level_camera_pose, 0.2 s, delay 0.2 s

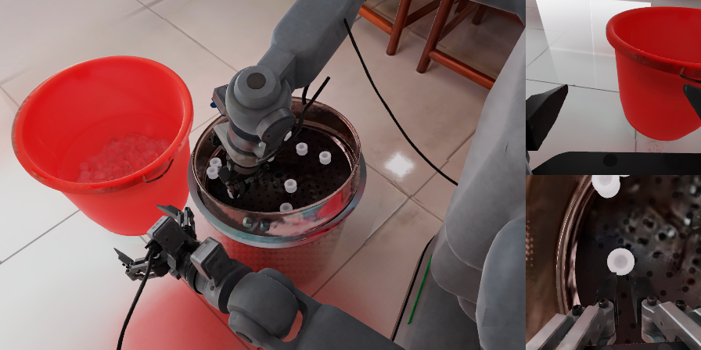R -52 770 491, -14 99 8, 85 8 53, 12. L -224 715 390, -76 29 58, 60 -4 80, 101. Camera 1078, 0 82 57, 100 0 0
R487692373486599508585508553012 L444679348424529558560496580101

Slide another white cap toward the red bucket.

R484693377487599509585507553012
